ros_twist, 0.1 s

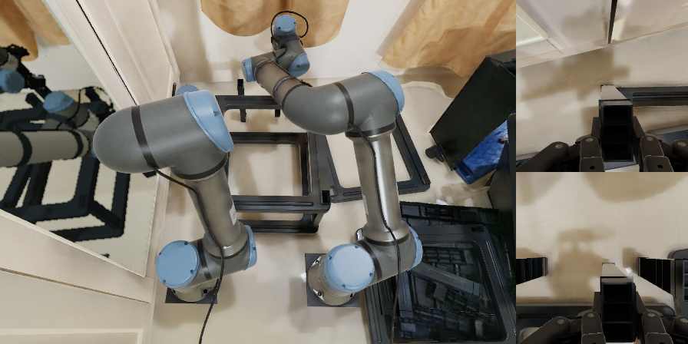R 810 -61 303, 22 1 -98, 1 -100 0, 27. L 495 310 258, 4 25 -97, 99 -16 0, 27. Camera -145 -7 1245, 47 3 -88, 2 -100 -2

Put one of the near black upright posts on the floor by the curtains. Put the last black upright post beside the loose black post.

right_twist: {linear: {x: 0.001, y: 0.000, z: -0.058}, angular: {x: 0.00, y: 0.00, z: 0.00}}
right_gripper: {position: 0.000}
left_twist: {linear: {x: 0.063, y: -0.003, z: 0.001}, angular: {x: -0.04, y: -0.01, z: 0.01}}
left_gripper: {position: 0.000}
